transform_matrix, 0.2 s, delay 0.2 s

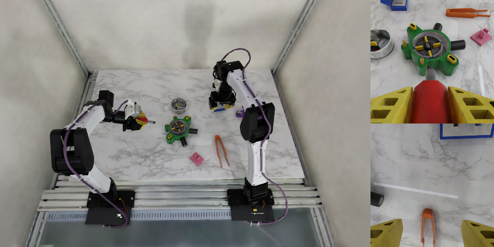R 394 -189 131, -6 5 -100, 16 -99 -6, 55. L 312 168 149, 12 -87 -48, -99 -14 1, 30. Camera -171 -4 943, 51 -2 -86, -1 -100 1
right matrix: 0.985 0.162 -0.060 0.394 0.165 -0.985 0.048 -0.189 -0.051 -0.057 -0.997 0.131; gripper: 0.055
left matrix: 0.078 -0.990 0.118 0.312 -0.470 -0.141 -0.871 0.168 0.879 0.012 -0.476 0.149; gripper: 0.030

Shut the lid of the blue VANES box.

right matrix: 0.967 0.195 0.167 0.464 0.188 -0.981 0.055 -0.204 0.174 -0.022 -0.984 0.159; gripper: 0.054
left matrix: 0.078 -0.990 0.119 0.312 -0.469 -0.141 -0.872 0.168 0.880 0.012 -0.475 0.149; gripper: 0.000
